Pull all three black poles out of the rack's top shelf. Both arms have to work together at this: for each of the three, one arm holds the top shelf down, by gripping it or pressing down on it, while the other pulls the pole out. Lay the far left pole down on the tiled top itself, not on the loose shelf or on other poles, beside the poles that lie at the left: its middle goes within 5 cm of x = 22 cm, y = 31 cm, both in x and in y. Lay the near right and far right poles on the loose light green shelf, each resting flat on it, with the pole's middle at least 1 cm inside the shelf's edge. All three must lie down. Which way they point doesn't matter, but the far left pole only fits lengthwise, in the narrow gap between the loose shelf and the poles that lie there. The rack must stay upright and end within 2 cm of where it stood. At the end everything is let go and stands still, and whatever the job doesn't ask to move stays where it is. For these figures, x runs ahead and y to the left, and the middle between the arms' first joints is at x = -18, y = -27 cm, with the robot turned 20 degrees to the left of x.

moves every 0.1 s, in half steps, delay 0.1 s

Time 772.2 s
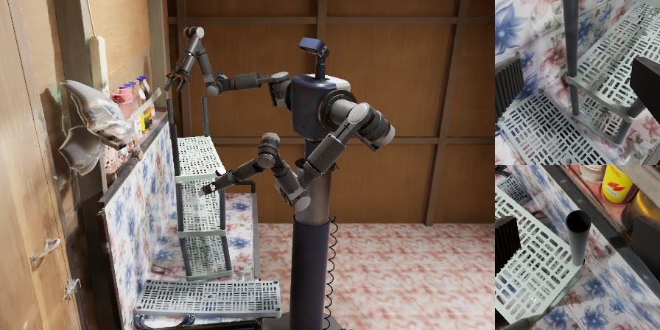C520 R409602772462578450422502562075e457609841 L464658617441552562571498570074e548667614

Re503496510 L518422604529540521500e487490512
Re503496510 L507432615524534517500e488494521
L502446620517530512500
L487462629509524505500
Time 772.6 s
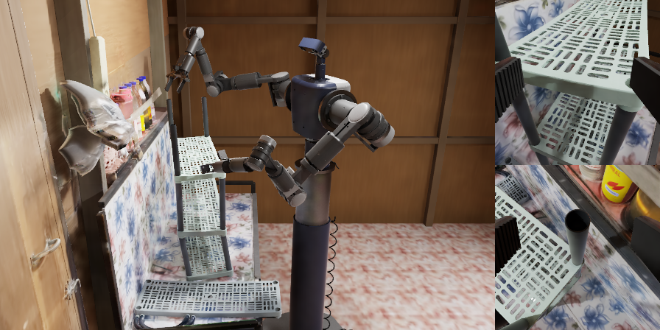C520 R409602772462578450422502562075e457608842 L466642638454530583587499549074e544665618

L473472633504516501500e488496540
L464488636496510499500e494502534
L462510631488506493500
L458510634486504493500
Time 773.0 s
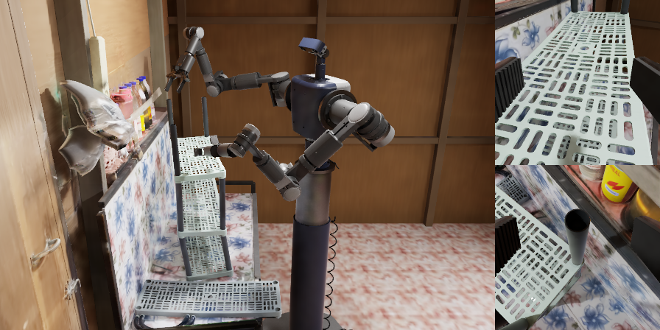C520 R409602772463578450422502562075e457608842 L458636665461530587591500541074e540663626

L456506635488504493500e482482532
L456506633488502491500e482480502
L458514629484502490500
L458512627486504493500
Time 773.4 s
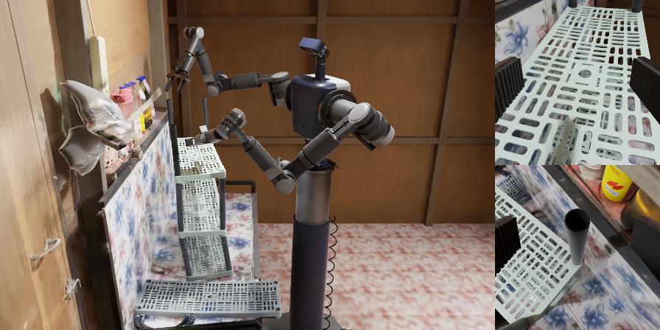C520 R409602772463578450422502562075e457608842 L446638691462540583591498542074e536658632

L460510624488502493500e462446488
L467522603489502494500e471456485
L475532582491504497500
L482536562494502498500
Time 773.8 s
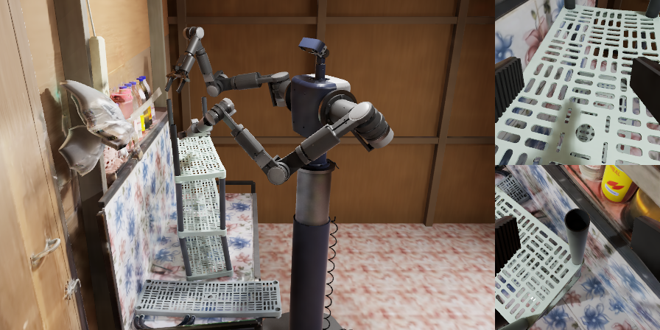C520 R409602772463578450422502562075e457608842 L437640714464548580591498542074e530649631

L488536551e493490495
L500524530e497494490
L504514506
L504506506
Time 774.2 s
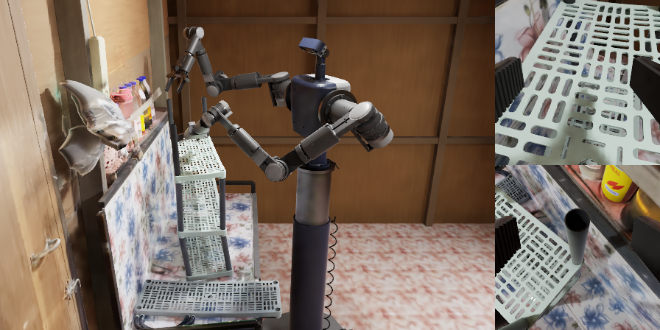C520 R409602772463578450422502562075e457609842 L434645722464549579591499542074e528647631

L504504506
L506504506
L506504506
L503504503
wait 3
R496522494 L502516501
R491544488 L503534499
R488560485 L503540499e508512467
R486568484 L503542499e505506455
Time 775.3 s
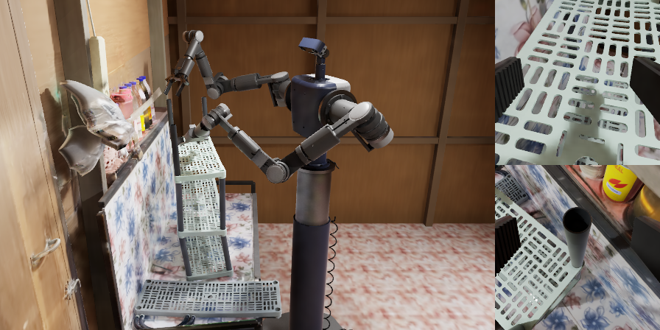C520 R408607770462578450422502562075e458613843 L435649723465549580591498541074e529649630

R490564486499500497500 L501530492
R491558488 L499510496
R496534494 Le496490475
R500512500 Le495490477
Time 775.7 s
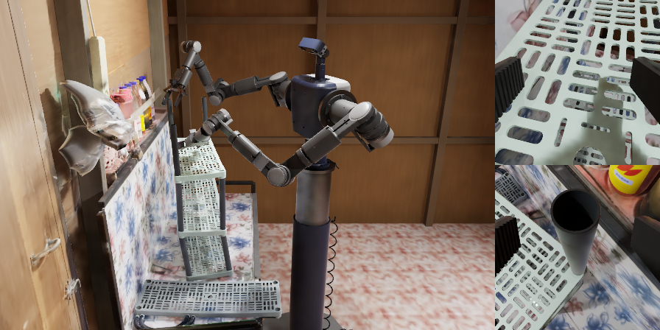C520 R406619767463578449422504562075e459621844 L435653722465549580591498541074e530649625

L500504494
hold
hold
hold
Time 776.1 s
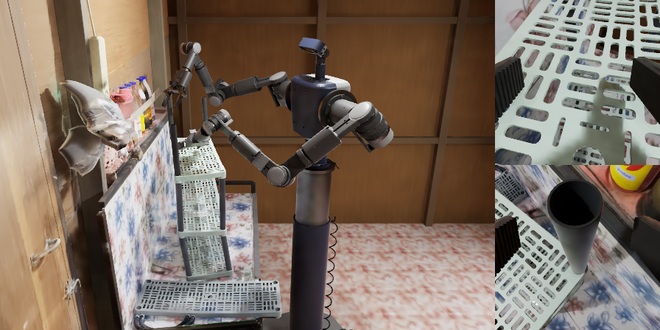C520 R406620767463578450422504562075e460622844 L435654722465549579591499541074e529648623

hold
R500500500500500500460 L500506500
R500500500500500500460 L500510500
R500500500500500500460 L500512500e496488469
R500500500500500500460 L500510500e495482460
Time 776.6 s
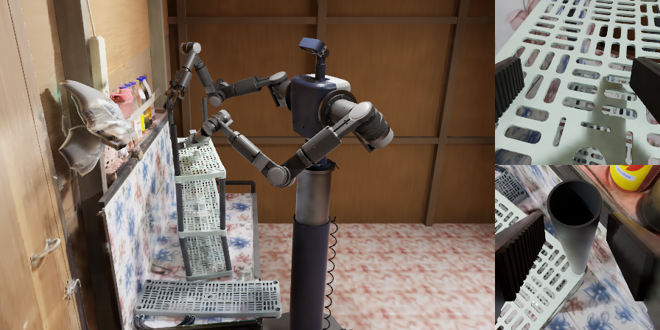C520 R406620767463578450422504562036e460622844 L435654723465549580591498541074e529648622

R500500500500500500474 L500514494
R500500500500500500478 L499508496
R500500500500500500478 L501506498e498486476
R500500500500500500478 L500506500e496480471
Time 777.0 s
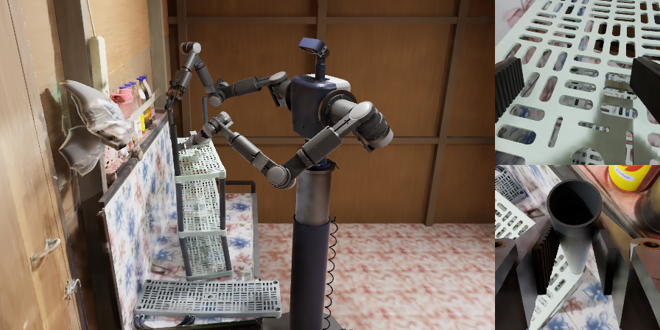C520 R406620767463578450422503562023e460622844 L435655723465548580591498541074e529646617

L498508493
L499504497
hold
hold
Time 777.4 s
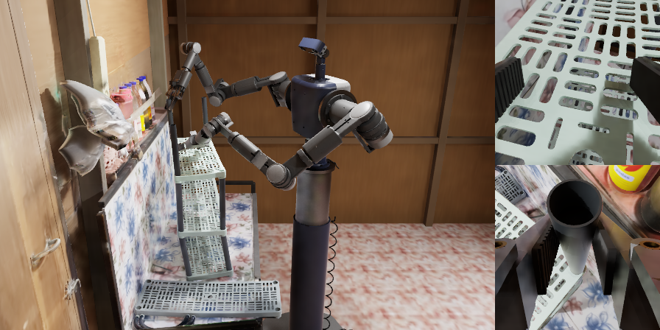C520 R406620767463578450422503562023e459622844 L435655723465548580591498541074e528644614

R500490500
R500480500
R499474497
R499472497 Le496486482
R499466497 Le497484480
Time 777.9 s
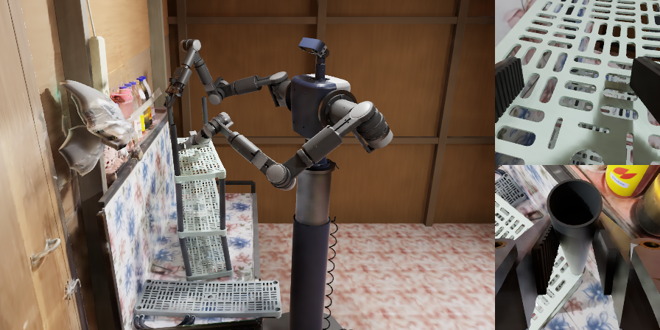C520 R405616768463578450422503563023e459618843 L435655723465548580591498541074e528643614

R498460499 L500502494
R503444492497494501490 L500472494
R509430486496490501490 L500444489
R528454463487474502490 L503414492509502505500
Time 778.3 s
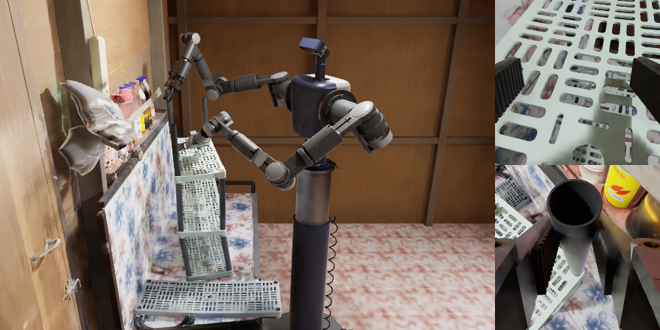C520 R405606767464578448421504561023e457613840 L435654722465550579591498541074e528641611

R546484444479460505490 L505396498517502511500
R553512442478456503490 L508394501527502514500
R553520442478456501490 L511392506533502516500
R553522441478456501490 L511410506529502513500
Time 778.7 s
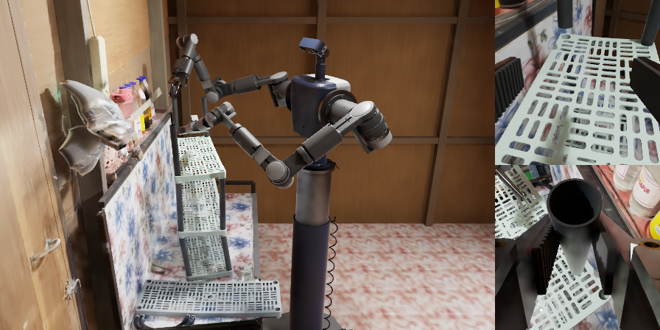C520 R416603756480568429406508534023e457617837 L436631721463534586592501539074e528640609

R554520439478454501490 L511428506524502511500
R558518434478454501490 L507460505513502505500e504500484
R558514427478456501490 L503492503e499486478
R553506423485468501490
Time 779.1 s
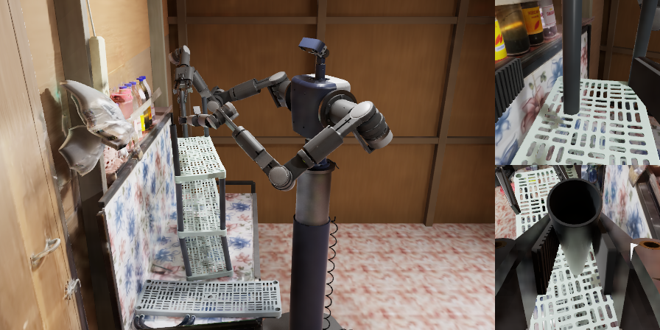C520 R428605743506555417400508498023e457628830 L438619722462519591592501538074e530643608

R548500420489480500490
R538492429494488500490
R529490438 Le500486481
R515494465 Le500488481
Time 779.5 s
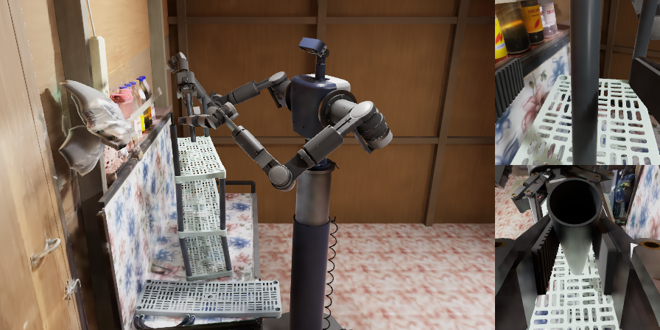C520 R437605728518549414402508484023e458632820 L438619722463519591592501538074e529642607

R505498491
hold
hold
hold
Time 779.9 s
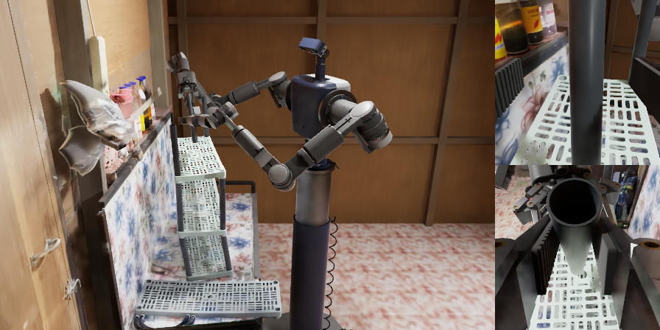C520 R438604725518548414402508483023e457632817 L438619722463519591593501538074e529641605

L508500503500500500460
L513500505500500500460
L509500503502500501460
L502500501500500500460
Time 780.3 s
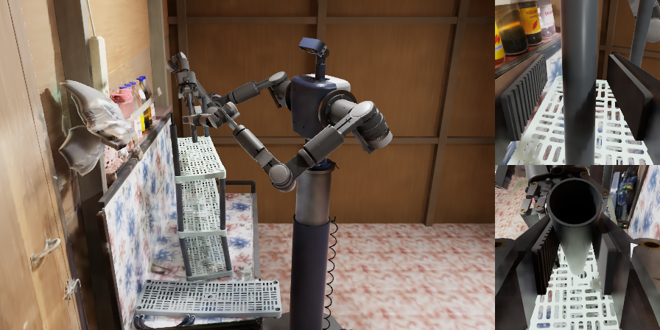C520 R438604725518548414402508483023e457632817 L439619723463519591592501538036e530641605

L500500500500500500474
L500498500500500500477
L502500501500500500477
L500500500500500500477
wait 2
R501500498500500500540
R500498500500500500540
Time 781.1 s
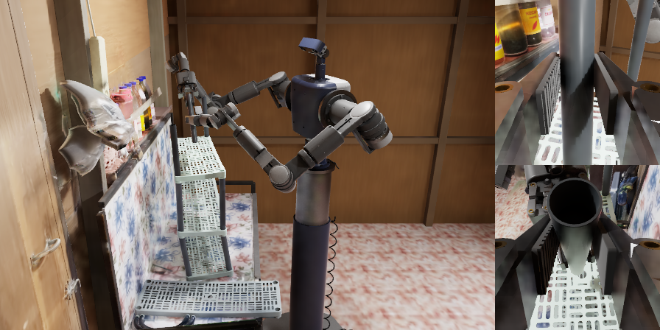C520 R438604725518548414402508483024e457632817 L439619723462519591592501538023e530641604

R500500500500500500540
R500500500500500500529
R502500501500500500515
R500500500500500500508
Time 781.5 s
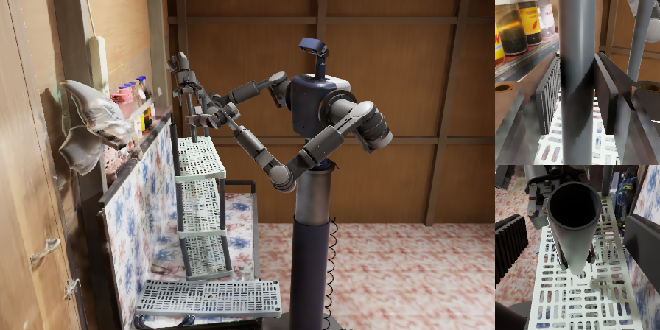C520 R438604725518548414402508483069e457632817 L439619723462519591592501538023e530641604

hold
hold
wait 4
R496486522 L509498474
R492474546 L521498448
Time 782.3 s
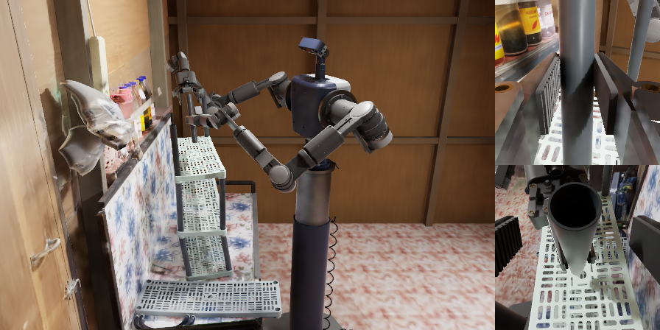C520 R438604725518548414402508483073e457631818 L440619722463519591593501538023e531641603

R496468575 L527500418
R504466595 L534502400
R515472612 L538502382
R526478622 L542502373e560530432
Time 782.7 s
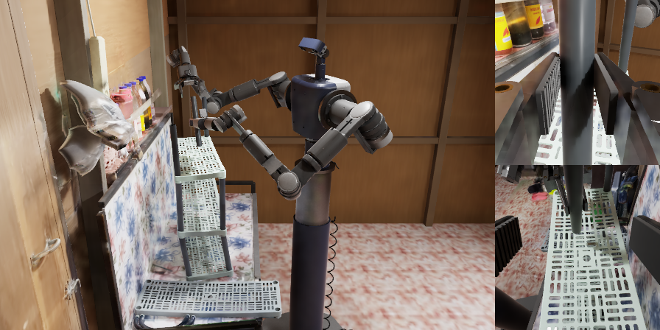C520 R439597742519548414402508483073e457627826 L447618705463519591593501537023e537644591

R527492627513498505500 L541502368e562530439
R524502628524494509500 L541500368
R518506604529490513500 L543502369
R512516585535488515500 L541502368
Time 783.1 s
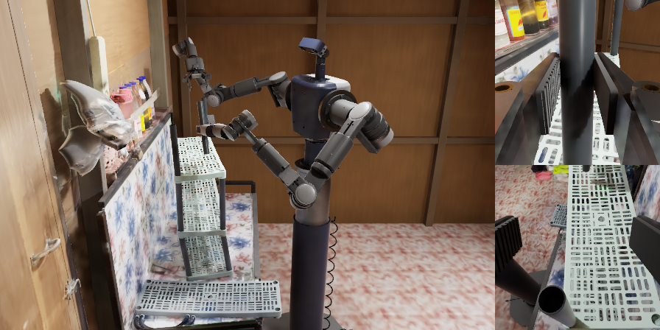C520 R445597768520559422402506480073e457620839 L457618678463519591593501537023e550648578

R507514562530490511500 L541502368e561512454
R505508544523492508500 L543500369e558512462
R503502522512496507500 L537516373499494497490
R501498504 L529534372495488496490
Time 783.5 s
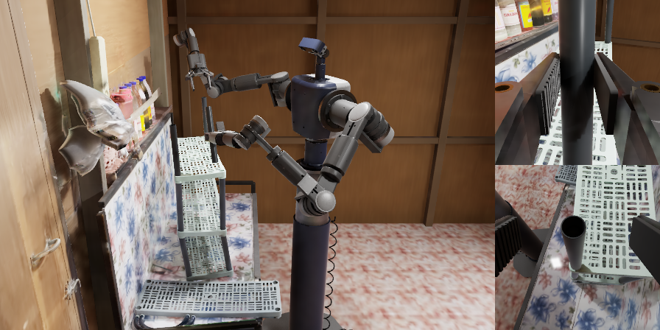C520 R447600780520575437404503473073e457610843 L467619651463520591593501538023e563650568

L513570388486482491490
Re508496520 L498596404482476485490
Re507494522 L489614424481472482490e552526491
L484622437479472482490e543534505
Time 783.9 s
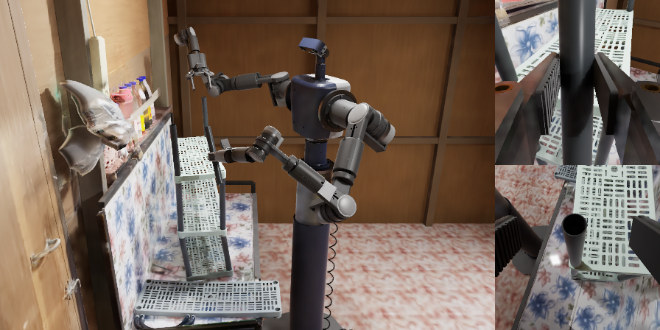C520 R447600780520576438404503473073e458609845 L469634629452532582586498551023e576651560

L484622445480472484490
L485624448481472482490
L489628447480472480490
L490628452478472477490
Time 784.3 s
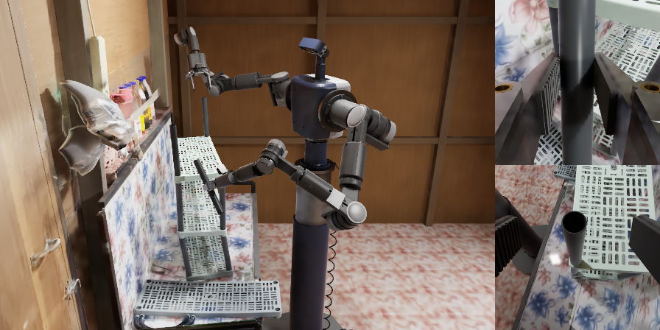C520 R447601781519576438404503473073e458609846 L464660616441550563572497569023e584657561

Re505496515 L496630458479472475490e508534524
Re507496515 L500630464482472474490e500542534
L501630473484472473490
L507632475483472471490
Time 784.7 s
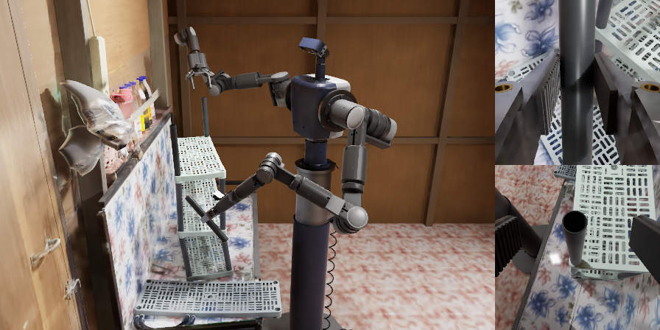C520 R447601781519576438404503473073e459608847 L463687605440569540553497585023e586663565

L513632481484470467490
L519634490485470465490e463538555
L522632497486470463490e456538563
L522630504488468462490
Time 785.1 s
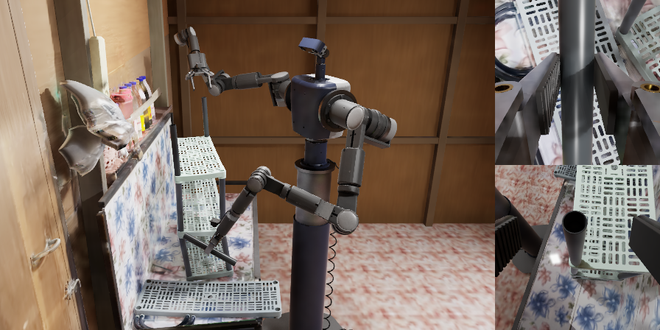C520 R447601781519576438404503473073e459608847 L466716599453587517530497595023e581669573

L521620507491472465490
L519612505493474468490
L516588504492478474490
L511568504495484479490
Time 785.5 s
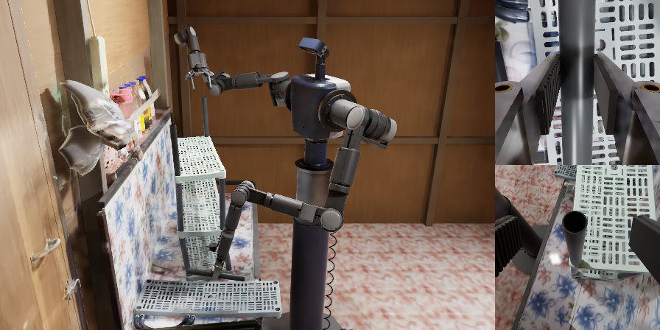C520 R447601781519576438404503473073e459608848 L471742599475597502507499600023e572673584

L505536504498492489490
Re503496510 L501508504e495506515
Re503498510 Le500506511
hold
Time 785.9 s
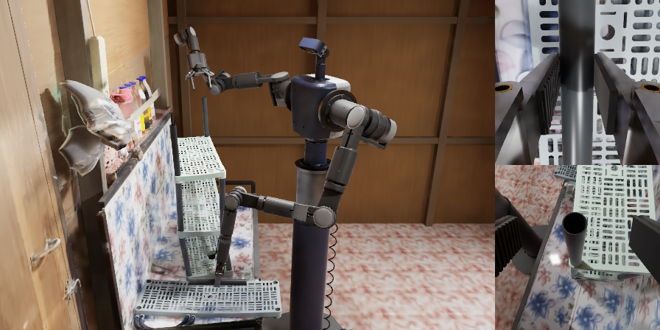C520 R447601781519576438404503473073e459608848 L472748599482598499502501600023e567673588

hold
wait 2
L500524500
L499550497
L503566499
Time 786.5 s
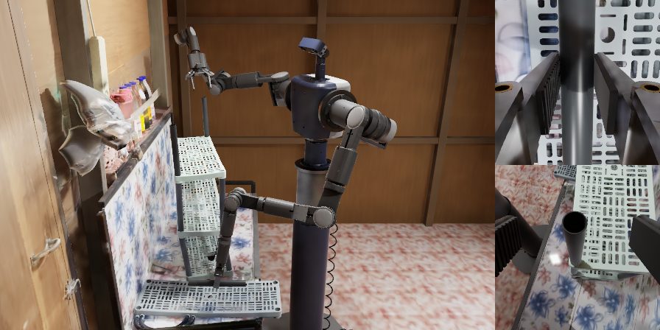C520 R447601781519576438404503473073e459608849 L471751599482598499502501600023e567674589

L504572501
L504560501499500497490
L506544502
L501528503
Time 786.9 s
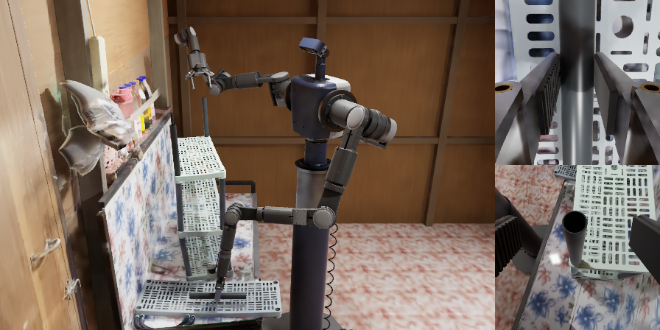C520 R447601781519576438404503473073e459608849 L472764598483598499502502600023e568676592

L502518501
L502510501
hold
hold
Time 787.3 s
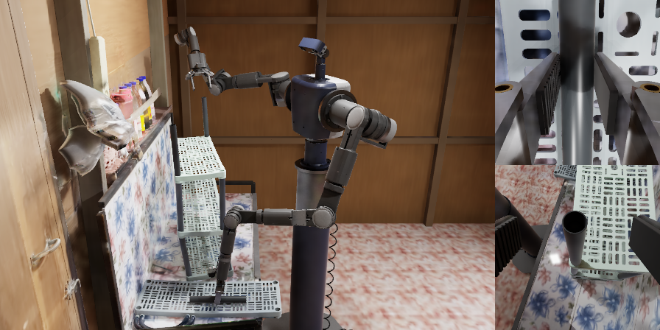C520 R447601781519576438404503473073e459608849 L472767598483599499502502600023e567676593

hold
L499500502501500498540
L500500500501500498540
L500500500500500500540
L498498499500500500529
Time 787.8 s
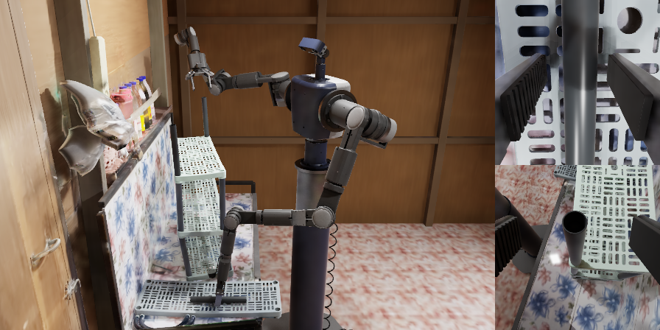C520 R447601781519576438404503473073e459608849 L472768598484599499502502600052e567676593

L500500500500500500515
L500500500500500500508
hold
hold
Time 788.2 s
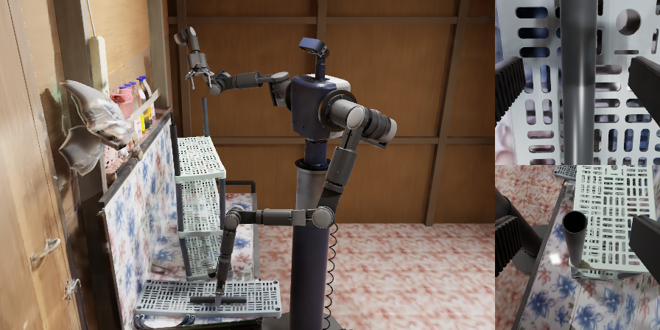C520 R447601781519576438404503473073e459608849 L472768599484599499502502600072e567676593

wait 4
L500472500
L500444500
L496416501502504505500
L496400501504506508500
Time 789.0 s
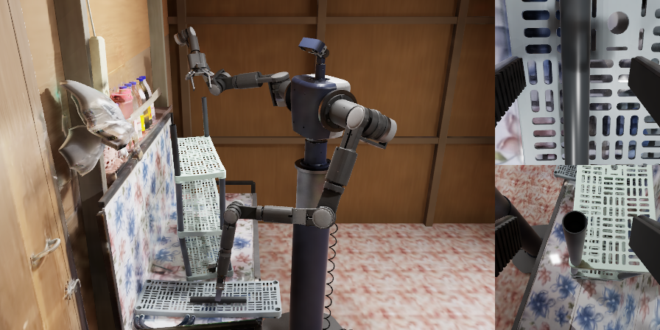C520 R447601781519576438404503473073e459608849 L473760599484599499503501600072e568675591

L492384499508516520500
L491372501513526530500
L495370496513530534500e562498452
L496372499515534535500e560496458
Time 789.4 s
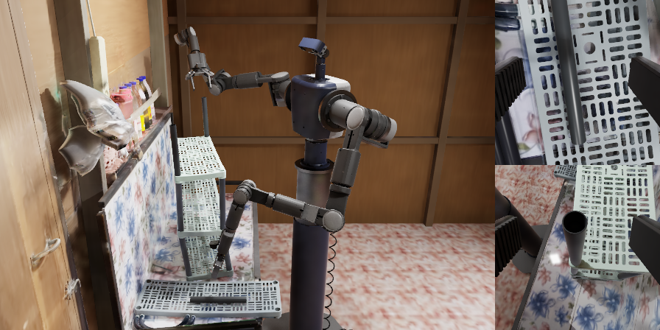C520 R447601781519576438404503473073e459608849 L471734601468594510519495598072e575673582

L497372501517532536500
L496368499516532538500
L496368499516532538500
L497370503518532534500
